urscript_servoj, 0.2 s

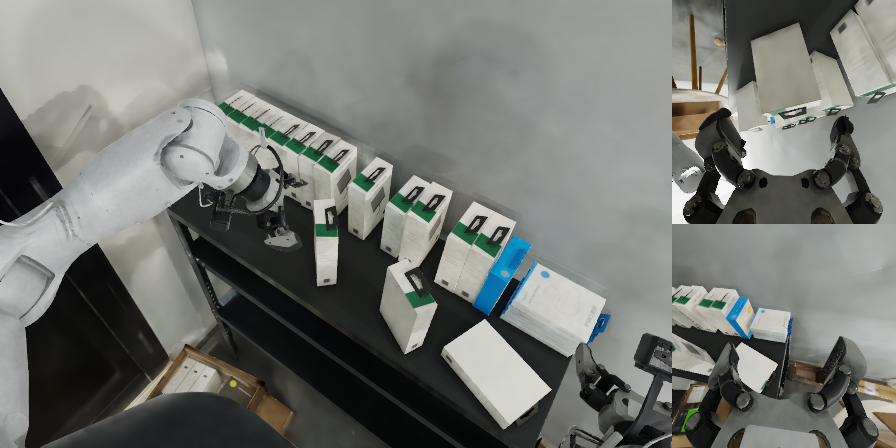R joints -52 -74 88 -121 -71 5 76, 557 -238 248, 95 14 -29, 15 -99 -1, 120. L joints 2 -30 -25 -81 -172 44 65, 547 303 179, 39 -40 -83, 86 47 19, 119. Camera 163 -51 812, 51 36 -78, 58 -82 0
servoj([-0.8994, -1.3001, 1.5398, -2.1063, -1.2362, 0.0842, 1.3248]) # right
rq_move(0) # right
servoj([0.0406, -0.5179, -0.4423, -1.4205, -2.9953, 0.7679, 1.1329]) # left
rq_move(2) # left

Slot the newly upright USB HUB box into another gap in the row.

servoj([-0.0291, -0.5643, -0.4215, -1.4350, -2.9637, 0.8275, 1.2419]) # left
rq_move(0) # left
